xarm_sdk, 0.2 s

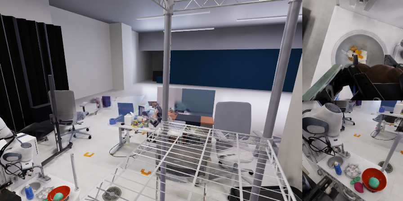R 562 159 140, -1 34 -94, 93 35 11, 46. Camera -11 -1322 1120, 87 42 -25, 44 -90 0
arm.set_servo_cartesian([561.6, 158.5, 139.5, 173.1, -18.4, 112.7])
arm.set_gripper_position(444)

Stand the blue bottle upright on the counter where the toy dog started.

arm.set_servo_cartesian([565.9, 163.6, 90.5, 172.5, -18.3, 113.1])
arm.set_gripper_position(68)
